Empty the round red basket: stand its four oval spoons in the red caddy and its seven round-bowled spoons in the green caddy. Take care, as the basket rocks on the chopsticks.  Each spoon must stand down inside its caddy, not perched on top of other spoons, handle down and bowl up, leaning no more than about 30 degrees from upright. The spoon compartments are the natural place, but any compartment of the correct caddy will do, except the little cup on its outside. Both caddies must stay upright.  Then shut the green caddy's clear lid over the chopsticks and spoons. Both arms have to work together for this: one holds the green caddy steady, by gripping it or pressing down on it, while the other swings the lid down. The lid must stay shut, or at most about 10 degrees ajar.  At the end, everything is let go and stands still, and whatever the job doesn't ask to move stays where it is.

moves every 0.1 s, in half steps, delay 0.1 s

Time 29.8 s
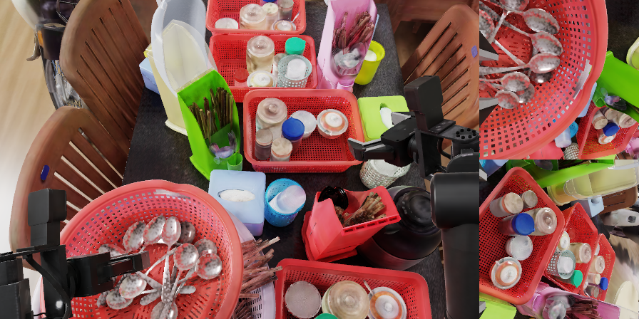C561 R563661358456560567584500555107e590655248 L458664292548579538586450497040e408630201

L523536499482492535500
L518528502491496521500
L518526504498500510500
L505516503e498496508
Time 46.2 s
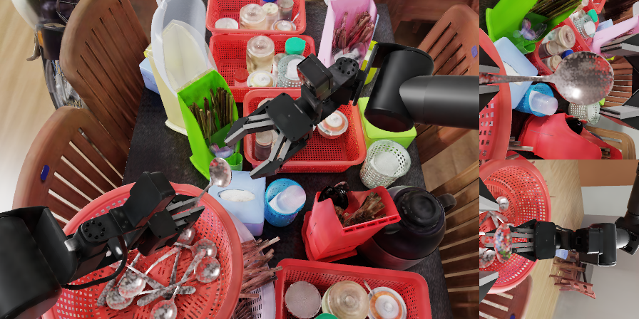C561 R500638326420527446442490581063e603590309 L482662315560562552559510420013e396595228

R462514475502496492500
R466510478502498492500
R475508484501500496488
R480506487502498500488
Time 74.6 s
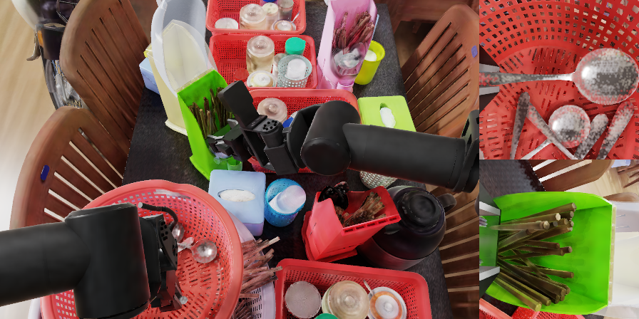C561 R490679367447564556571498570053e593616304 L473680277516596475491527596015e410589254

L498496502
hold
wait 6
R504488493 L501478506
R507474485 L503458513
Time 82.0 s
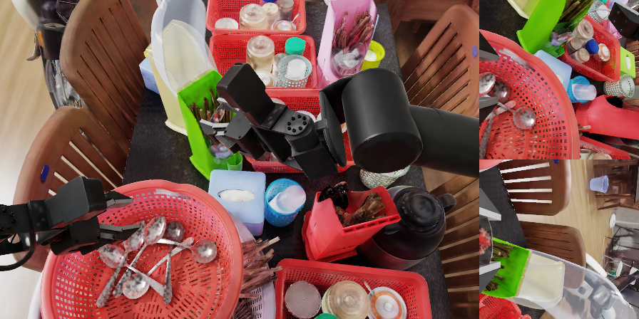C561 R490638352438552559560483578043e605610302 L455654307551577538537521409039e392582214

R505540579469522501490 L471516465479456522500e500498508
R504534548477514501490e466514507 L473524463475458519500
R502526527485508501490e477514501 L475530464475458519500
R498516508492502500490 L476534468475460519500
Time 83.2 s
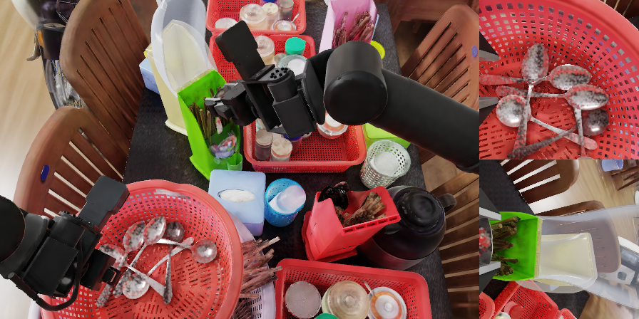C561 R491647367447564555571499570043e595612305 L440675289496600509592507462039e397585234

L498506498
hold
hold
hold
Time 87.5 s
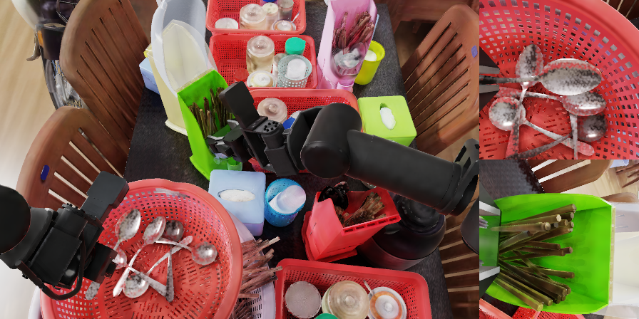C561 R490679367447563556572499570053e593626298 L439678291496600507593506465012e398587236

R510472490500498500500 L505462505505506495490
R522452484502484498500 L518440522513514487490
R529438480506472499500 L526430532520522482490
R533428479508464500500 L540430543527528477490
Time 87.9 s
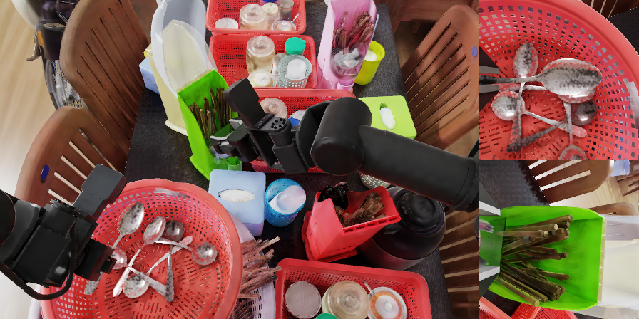C561 R493673364442563552566499575053e598623298 L442670293504599512591501458012e397585233

R535430473508458500500 L547436549528532475490
R534430475510458500505 L554448553528534473490
R534434475511458498506 L558460554529534471490
R533438472510458500500 L562474554529534471490
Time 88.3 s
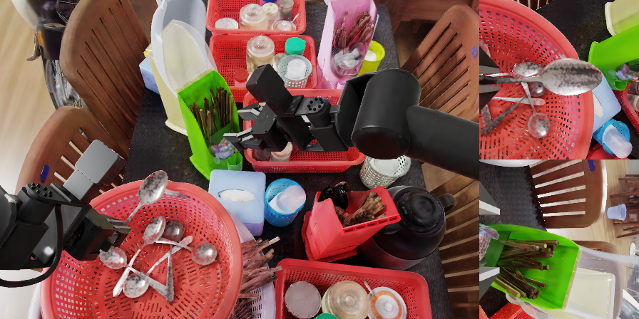C561 R499659357429560536540494591056e611612298 L452658304528592528578496437012e395584228

R532438474510458500500e540466486 L565482557529534471490
R530444474508458500500e532474486 L568494556527536471490
R526442475508458500500 L565504557527536471490e510550519
R528448475510458500500 L566516555525534471490e516560530
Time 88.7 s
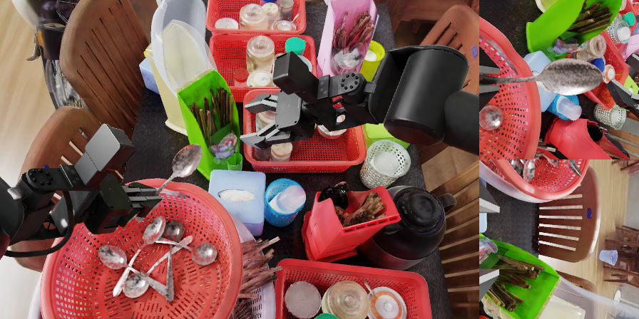C561 R504649352421559517513489599059e618606296 L464653315551578536560498420012e395587227

R526450477510456500500 L566522555523532470490
R522462476508456500500 L564530555524532473490
R515464477510456500500 L563536557524530475490
R507478479508460500500 L555538547519526478490
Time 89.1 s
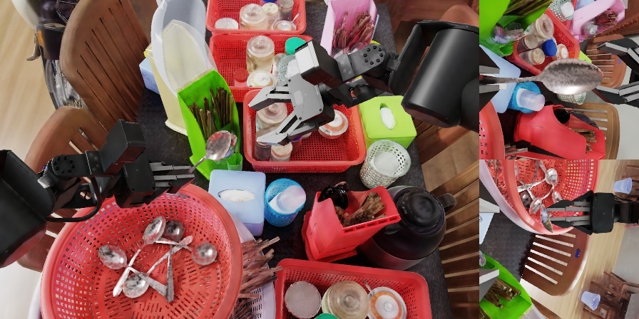C561 R509638344419558490475481595059e620601296 L480655329577554533535506407012e401600237

R494488482508464500500 L546534541516522481490
R488502489504476501500 L534524534511514488490
R485508495502486500500 L527518524503506495490
R493506496500494498500 L515506514
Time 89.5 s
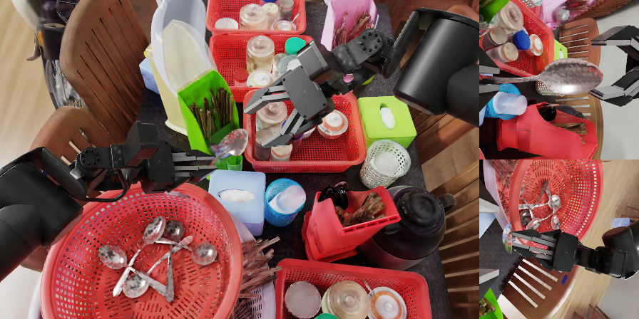C561 R507637341423559475455477586059e616602299 L489661337587542526523513404012e410610247

L507502504
Re498508498
Re498508498
hold
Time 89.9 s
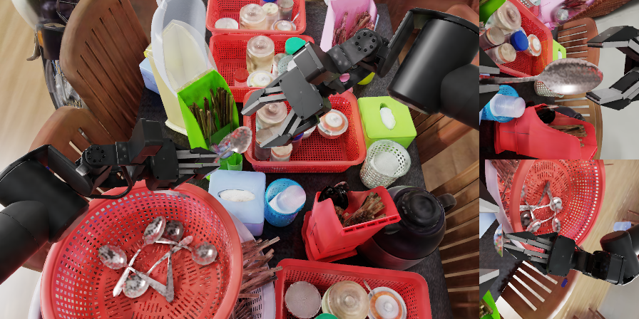C561 R507637340424559474453477585059e615603299 L490661338587542526523513404012e411611249

hold
hold
hold
hold
hold
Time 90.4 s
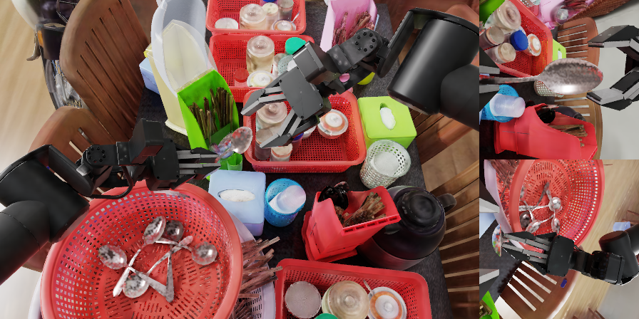C561 R507637340424559474453477585059e615603299 L490661338587541526523513403012e411611249

hold
R490512498501498504500
R479522493501496506500
R473530492500496508500
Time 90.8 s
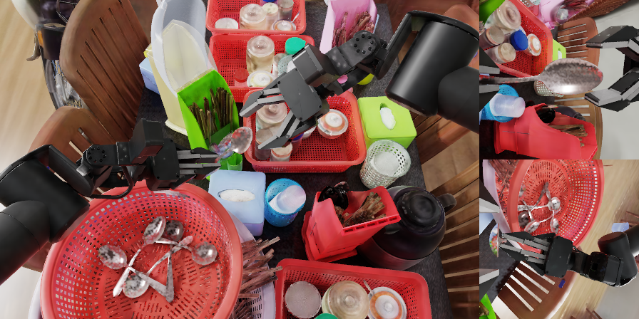C561 R505638340423558473452476584059e614604299 L490661338587541526523513403012e412611249

R473530492500496508500
R479524493499498504487
R484516497500500500487
R492506500500500500472
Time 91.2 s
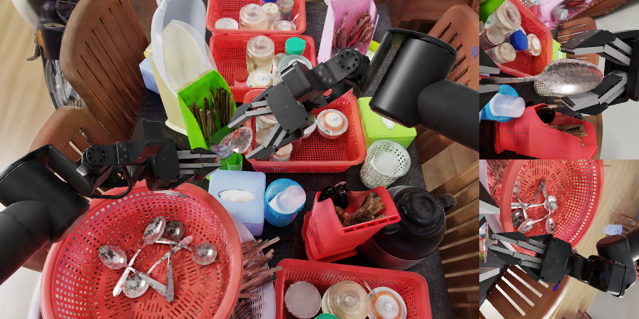C561 R500643338422555471451474583052e611608300 L490661338587541526523513403012e412611249

R498504502500500500479
R502502502500502500487
R502502502500502500490
R502502502500500500490
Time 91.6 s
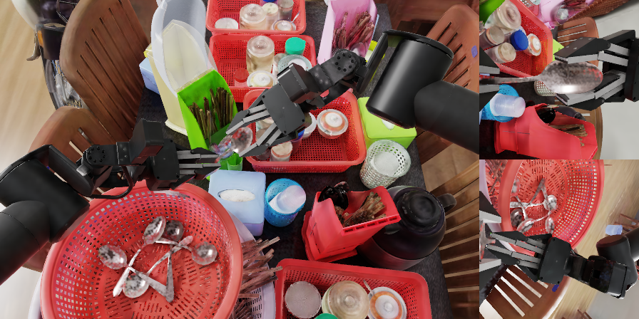C561 R500643338422555471451473583038e610608300 L490661338587542526523513403012e412611249

R502502502500500500490
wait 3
L500500500500500500516
L498500500500500500516
L498498500500500500513
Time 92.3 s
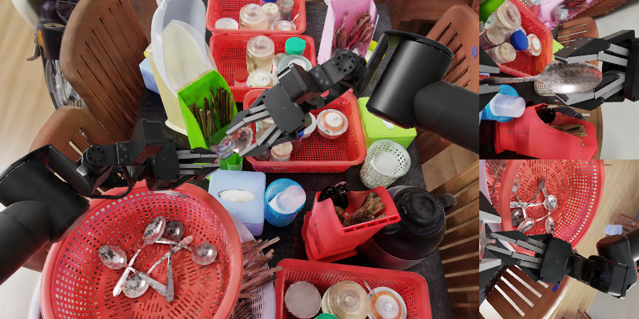C561 R500644338422555471451474583038e610608300 L490661338587541526523513403018e411611249

L498500500500500500505
R507480504 L481496492502504502500
R515462505 L465490482503510507500
R525438508504486499490 L438494464505520515500
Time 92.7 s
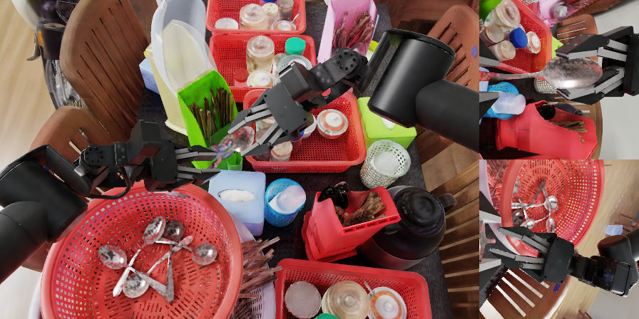C561 R501642338422555471451474583038e610607300 L488661336588542524520513403027e411610248

R531428507507472497490 L424498446507530522500
R528432512511460496490 L411510431508534528500
R525444508513448495490 L405518422507536534500
R526458504514444493490 L408526416504534538512
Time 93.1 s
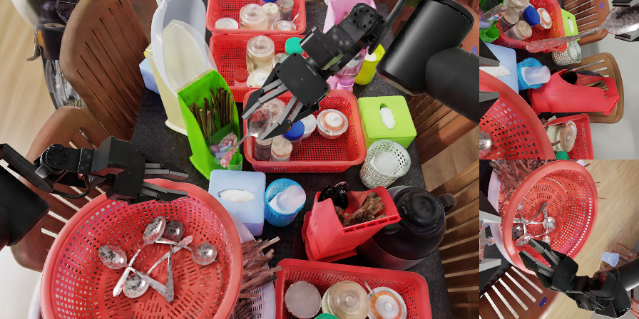C561 R507631338430559459435473571038e608603303 L475661325584554508498519402027e406606244

R529468500514446493490 L414528416504534540512e472480459
R529478498512454492490 L420536417501532543508e474484458
R528486496510460492490 L425538420500530545500
R526492493508466492490 L442538430499524543500
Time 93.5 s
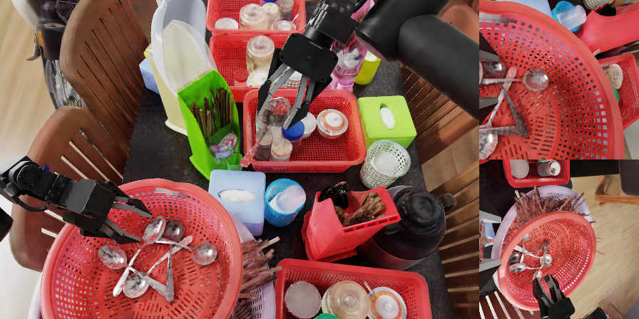C561 R515625337457568440410473534038e594599310 L455669305560579488464514408038e400601236

R528498496506472489490e480412518 L455538443500520539500
R536504496509476486490 L475534464498514526500
R540508494510478484490 L490528479499506514500
R559514484510474482490 L496514491499502506500
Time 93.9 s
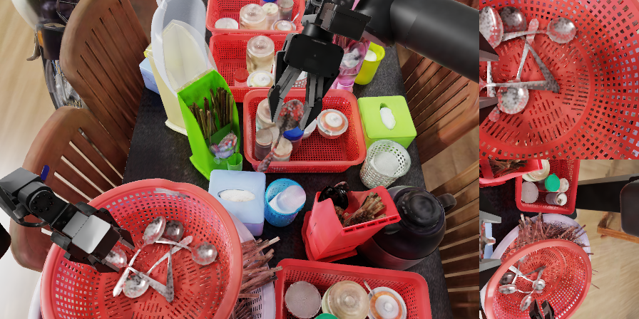C561 R520624336472572436404477516038e590586313 L447676296539590482451504413039e398598232

R580526481514472474490 L501504496
R596540472512480472490
R606552464512488472490
R591560467510496482490e555476481
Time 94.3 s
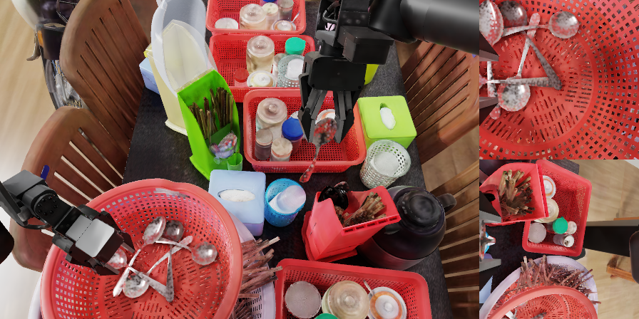C561 R534630332495580440400492497038e592574312 L447678295536591481450502413039e398598232

R570560472506498489490e538484486
R545548483502498492490
R521536490
R505518495
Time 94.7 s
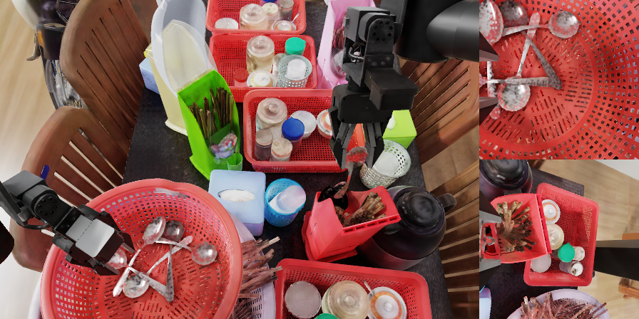C561 R550642326505583444400502495038e601572309 L447678295536591481450502413039e398598232

R502506498
hold
hold
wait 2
R498510498 L505518495500500502490
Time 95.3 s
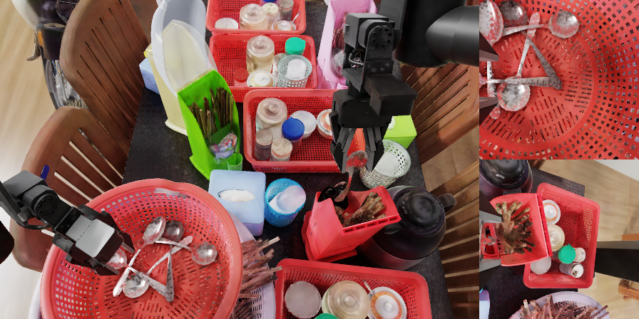C561 R550644326505583444400502495038e601573310 L447678295536591481450502413039e398598232

R498520498502498502490 L512534490502502502490
R499536496 L518548483500502502485
R499548496 L520552482500502500489
R499560496 L518546485500502500493
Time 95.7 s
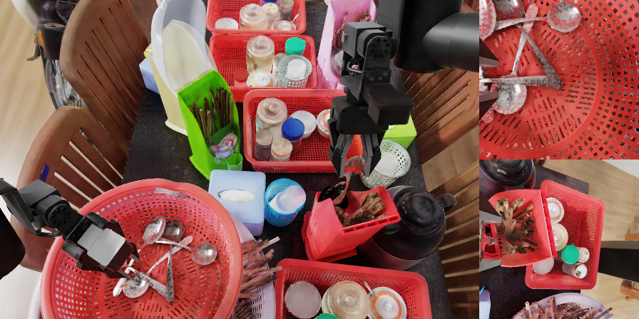C561 R550649326504583445400501494038e600576310 L449685293535592482449502414025e399600233

R499566496e476532509 L512536490
R499572496e476538509 L509522496
R503574497 L505516495
R499572496 L502510498
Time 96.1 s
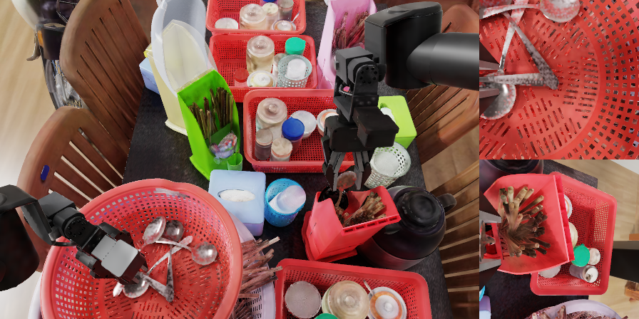C561 R550661325504583445400501494038e597581312 L452691292535592481449502414021e400603234

R497568495 L500506498
R499556496 L500504500500498500479
R499546496 L500502500500498500479
R498534498 L498500500500500500489
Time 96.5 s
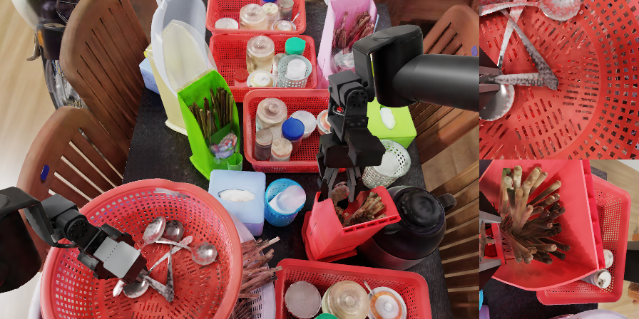C561 R550676325504583445400501494038e592591312 L452692291535592481449502414010e400604234

R498526498 L498500500500500500493
R498512500500500500514 L498496491500500500493
R496504499500500500512 L496494481500500500493
R496500501500500502508 L495494474
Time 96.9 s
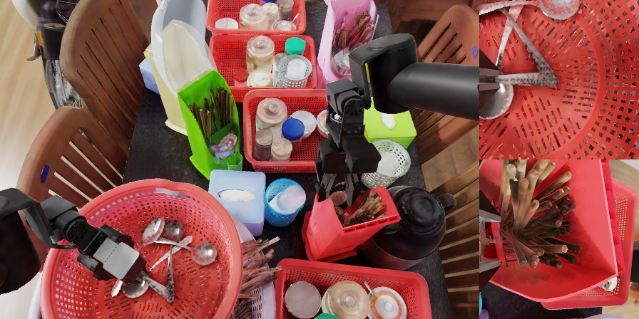C561 R551680324504583444400502494044e590594312 L452692290535592481449502414008e400603233

L495496474
L497498477
L497498477
L497490485
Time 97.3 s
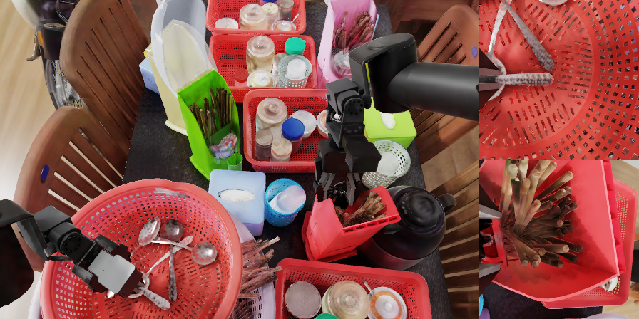C561 R550680325504583444400501494048e590594312 L451691285535592481449502414008e398602229

L499484494
L500472500
L500464502
L501460504
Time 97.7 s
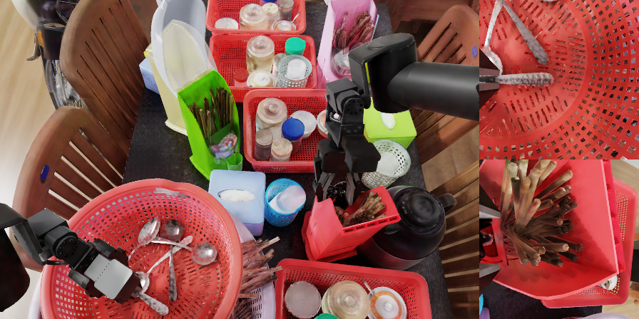C561 R550680325504583444400501494048e590594312 L451689283535592480449501414008e397601227

L503460503e495496485
L503462503e495498485
L506466501
L506474499
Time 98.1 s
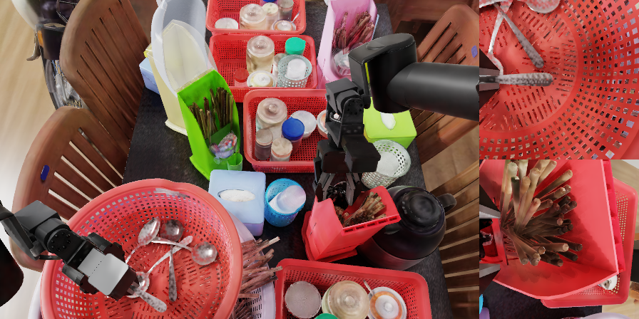C561 R550680325504583444400501494048e590594312 L452681284535592481449501414008e396599224

L504478501
L502488502
L500494502
hold
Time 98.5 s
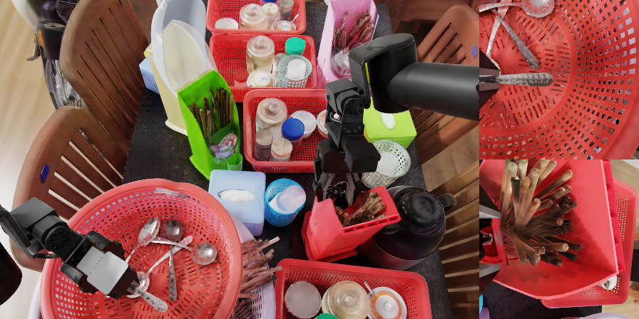C561 R550680325504583444400501494048e590594312 L453678283535592481449501414008e395599224

hold
L498496502
L498496502
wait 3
R497486503500504502500 L503492503505508503493
R494470507497506503500 L505482505511514506493
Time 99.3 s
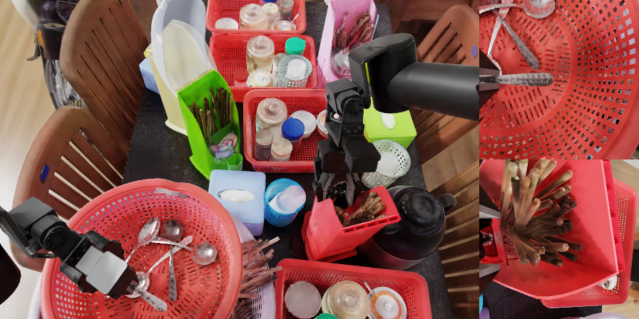C561 R550679325503583444400500495048e590594312 L452677284534592481448502414008e395598224

R489448512496512509500 L516472512520526511493
R479432512497516514500 L521468517528536514493
R471418512497520514500 L534462524533544516493
R461410512495520515500 L541460529537550518493
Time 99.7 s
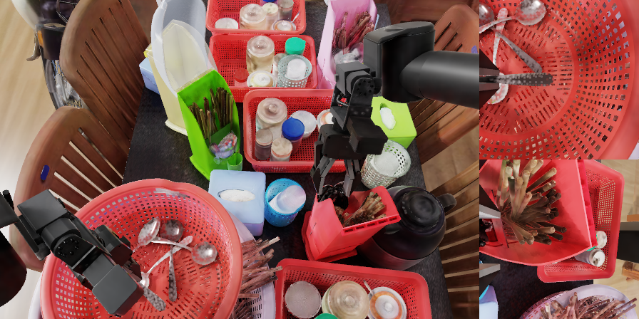C561 R545668327491581442400492505048e595589312 L455672286523597491431509428008e395596225

R459408511494520517511e539470488 L545460530539550519493
R457410509496520518511e540476486 L546460533539550519493
R449408507496520520507 L548460533539550519493
R445406506496520518500 L550460533539550519493
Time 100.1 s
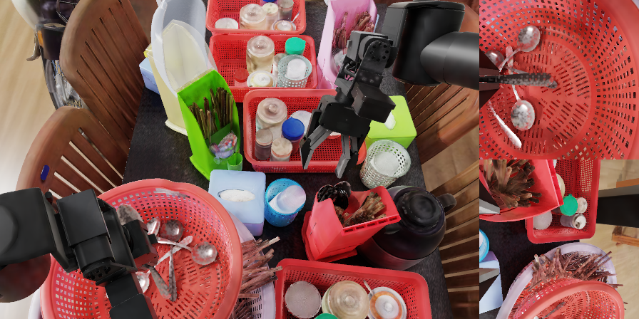C561 R536650329472576441404480521057e602582310 L463664293509599513409513460008e397594231

R446410505494520517500 L550462533537548520493e516504538
R446410505494520517500 L552462534537548520493e518504539
R440416501497520516500 L556464535539548519493
R437416498497518516500e519486490 L556464535538546521493
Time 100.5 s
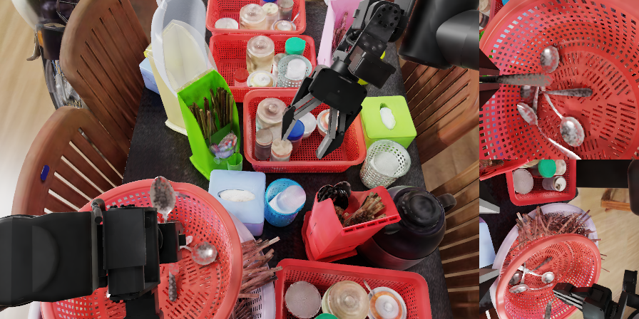C561 R524632330453569444412470536058e605576308 L473656301503592538400504497008e400593239

R439434491497512512500e507494495 L555462537538546521493
R440452485498506508500 L557462537538546521493
R457482480 L557462539538544523493
R471500481 L561462540540544523493
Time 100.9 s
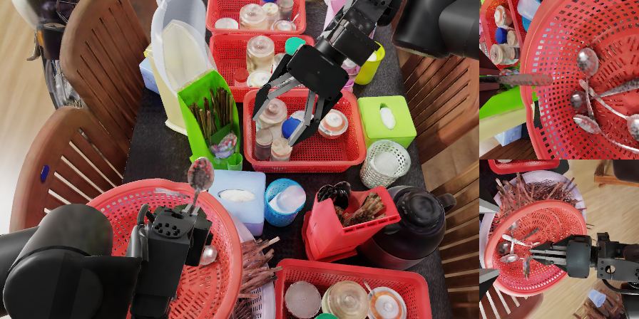C561 R512620328444564447418464544058e606574307 L483648309506578562405484528008e404591247

R488508489 L557466537535538520493
R497504495 L552470534529532517493
R500504498 L540478531516518510493
R500504498 L529486525
